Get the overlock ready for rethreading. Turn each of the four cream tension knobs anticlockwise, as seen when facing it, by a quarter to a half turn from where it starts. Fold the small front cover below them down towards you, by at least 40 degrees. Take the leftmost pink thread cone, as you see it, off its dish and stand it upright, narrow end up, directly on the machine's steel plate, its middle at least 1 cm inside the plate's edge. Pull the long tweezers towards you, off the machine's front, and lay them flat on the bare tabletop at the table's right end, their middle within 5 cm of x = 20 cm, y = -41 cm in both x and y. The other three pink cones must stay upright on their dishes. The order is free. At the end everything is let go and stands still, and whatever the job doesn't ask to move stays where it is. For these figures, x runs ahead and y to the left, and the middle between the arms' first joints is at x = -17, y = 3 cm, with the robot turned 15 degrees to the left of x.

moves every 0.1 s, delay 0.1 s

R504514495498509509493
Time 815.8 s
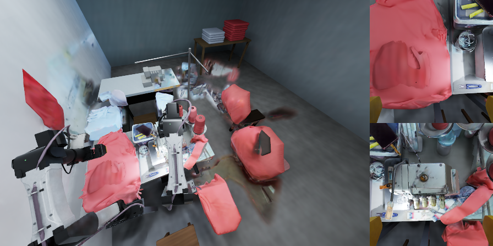C553 R480636339484586549594499533094 L381640305488589544595498530094

R509528490495517517493
R512536484493524525490
R510533483494527529493
R507532483495528531490
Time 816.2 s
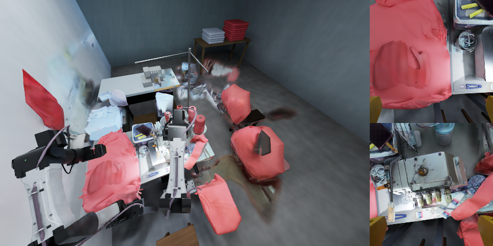C553 R485647336480586546598514517084 L381640305488589544595498530094

R506533483495528532493
R506534484494529533490
R505533485494528533493
R505532486494528533490
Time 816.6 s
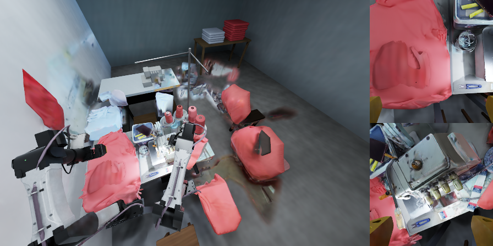C553 R489661330471582549590541484071 L381640305488589544595498530094

R505531486495527532493
R504530489496527532490
R502528492496527532493
R500526497496527532492
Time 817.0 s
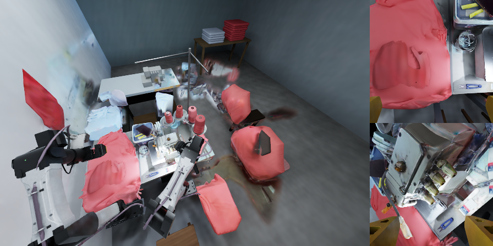C553 R493675325463576553564562455059 L381640305488589544595498530094

R499525500496527531495
R496523504495528532494
R495522506494528532500
R493521508493529533494
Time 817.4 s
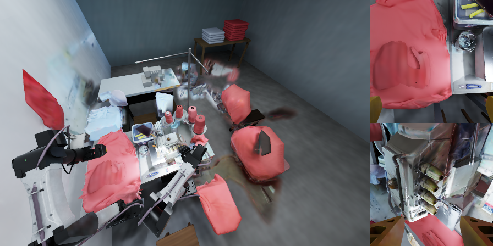C553 R494685326459567561530574439051 L381640305488589544595497530094

R493521509492530534500
R492521508491530534494
R491522508490528535500
R491518506490522530500
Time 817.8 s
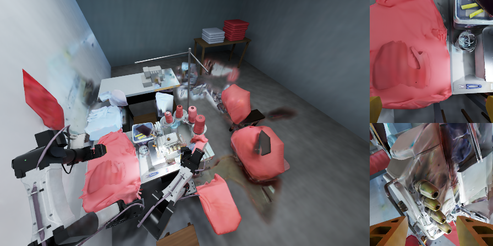C553 R494693330461558572492575434044 L381640305488589544595498530094

R493514505490517524500
R495508503492511516500
R498504501494507509500
R499502500497504505500
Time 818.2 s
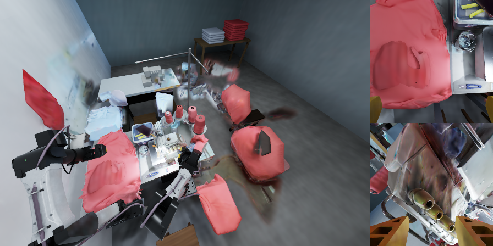C553 R491697331461555574466566433043 L381640305488589544595498530094

R500501501499502502500
hold
R498502505
R497504509
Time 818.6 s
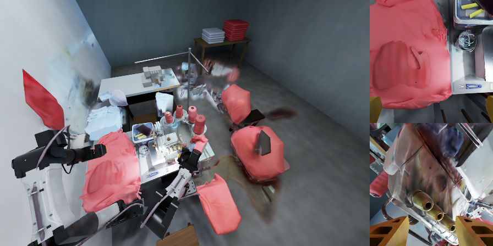C553 R491697332461555574463564433043 L381640305488589544595498530094

R496505510
R497506508
R498506507497501501500
R499504508
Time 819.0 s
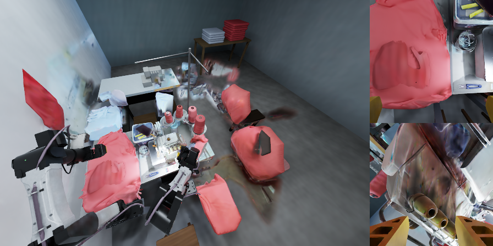C553 R490699335460555573463564432043 L381640305488589544595498530094

R499502509
R500499510
R501498509
R502497507501501499495
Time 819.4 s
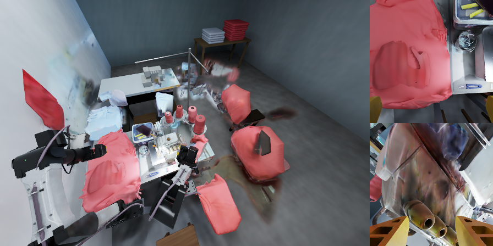C553 R489701337459556572463562431043 L381640305488589544595498530094

R502496506502501499495
R502495505
R502496504
R502497503
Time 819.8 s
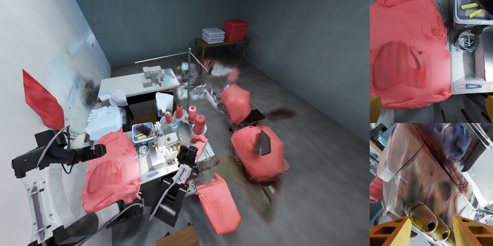C553 R489701337460556573462562431038 L381640305488589544595497530094

R502497503
R501497503501500499495
R501497503501500499495
R501497503501500499494
R501497502501500500494
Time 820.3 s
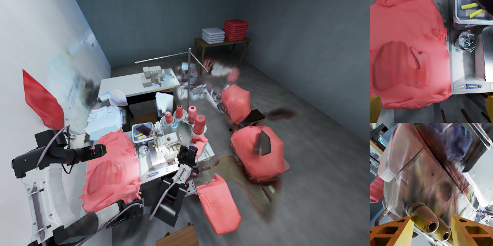C553 R489700338460556573462563432034 L381640305488589544595498530094

R500497502501500500494
R500498501500500500494
R500499501500500500494
R499499500500500500494
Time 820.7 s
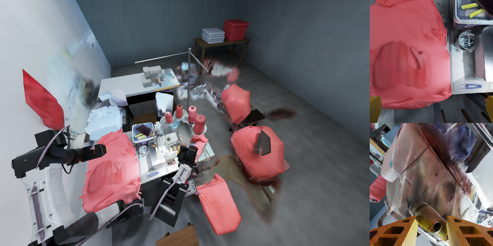C553 R489700338461556573463563432025 L381640305488589544595497530094

R499500500500500500494
R499500499500500500494
R499500499500500500495
R499500499500500500495
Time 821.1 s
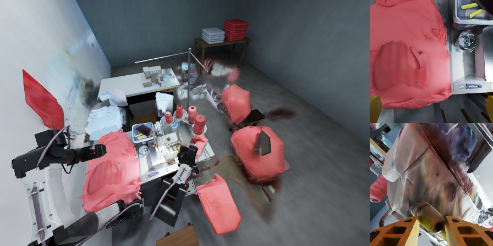C553 R489700338461555574463563432023 L381640305488589544595497530094

R499500499504494493507
R499500499508488485500
R499500499512483478500
R499500499514479473500
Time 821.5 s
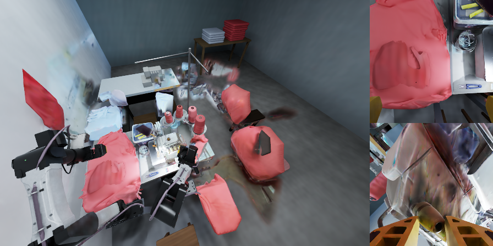C553 R490700338462556574469567433023 L381640305488589544595498530094

R499501499515478471500
R499501500516477470500
R499501500515477470500
R499501500515477470500
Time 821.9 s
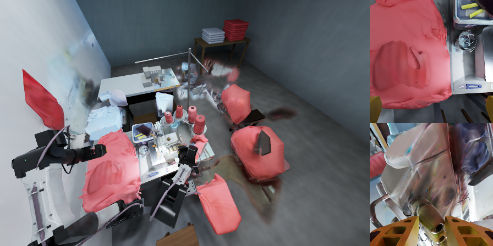C553 R489700338462556574500580439024 L381640305488589544595497530094

R500501500516477470500
R500501500516477469500
R500501500516477469500
R500501500516477470500
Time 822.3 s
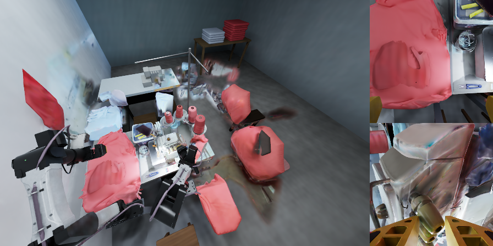C553 R489699338462556573533583455023 L381640305488589544595498530094

R500501501511483478500
R501501501507489486500
R501501501504494492500
R501501501503496495500
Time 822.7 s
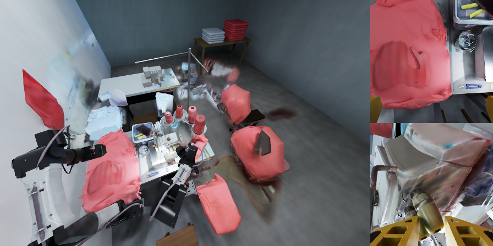C553 R489699338462556573554578469022 L381640305488589544595498530094

R501501501502498497516
R501501501501498497516
R501500501501499498509
hold
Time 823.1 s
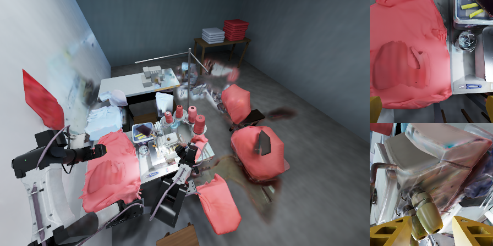C553 R489700338461556573557577471037 L381640305488589544595497530094

hold
hold
R501499501498504505500
R501499501494509512500
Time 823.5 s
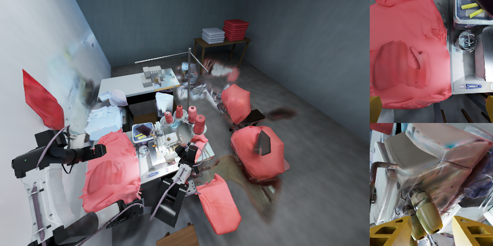C553 R489700338461556573558577472037 L381640305488589544595498530094

R500499500485522529500
R500499500477533544500
R501499500471541555500
R501499500469545560500
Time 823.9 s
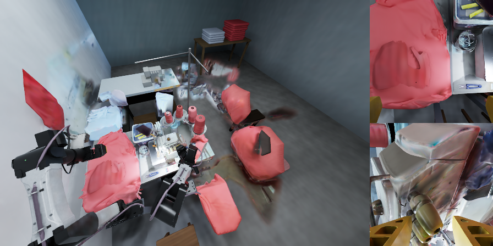C553 R489700338461556573530583452037 L381640305488589544595498530094

R501499500474537551500
R500499500479529540500
R500499500487518525495
R500499500492511515495
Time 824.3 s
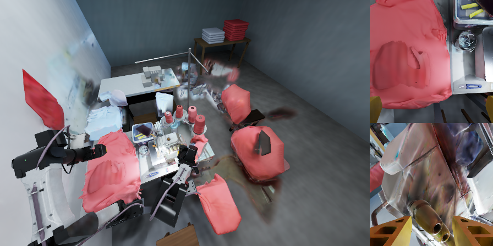C553 R489700338461556573475570433036 L381640305488589544595497530094

R501499500496507509494
R501499500497504505494
R500500500498503504494
R501499500499502503494
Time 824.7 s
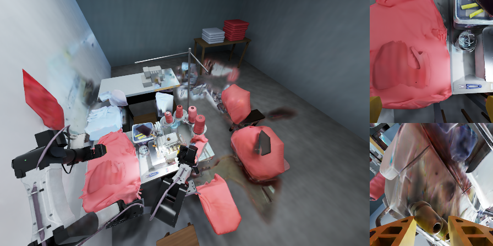C553 R489700338461556573465565432028 L381640305488589544595497530094

R500500500499502502494
R500500499499501501494
R500501499499500501494
R500501499500500500495
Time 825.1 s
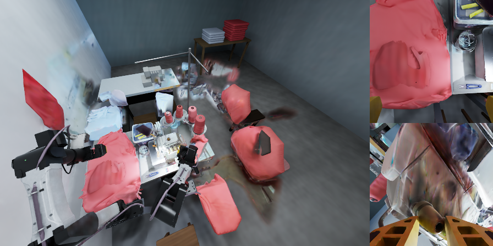C553 R489699338461556573463563432024 L381640305488589544595498530094

R499501499500500500495
R499501499504494492507
R500501499508489485500
R500501499512483477500
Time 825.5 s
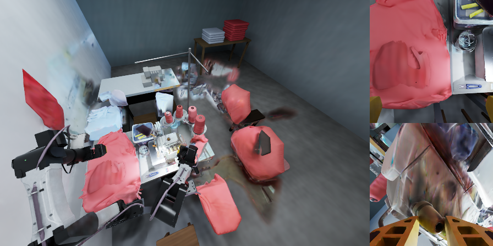C553 R489699338461556573465564432024 L381640305488589544595497530094

R500501499514480473500
R499501499515478470500
R499501499516477470500
R500501500516477469500
